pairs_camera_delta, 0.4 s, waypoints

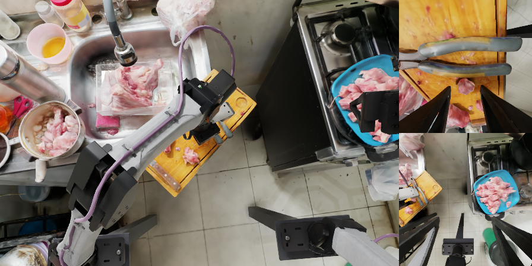R 338 -54 476, -2 -25 97, 100 -9 0, 90. L -1 -11 746, -1 23 97, 54 82 -19, 50. Camera 769, -1 -22 -98

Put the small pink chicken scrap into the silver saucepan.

L: position x=+0 y=+1 z=+8 rotation rx=+0.3 ry=+0.0 rz=-0.6 grip=-6
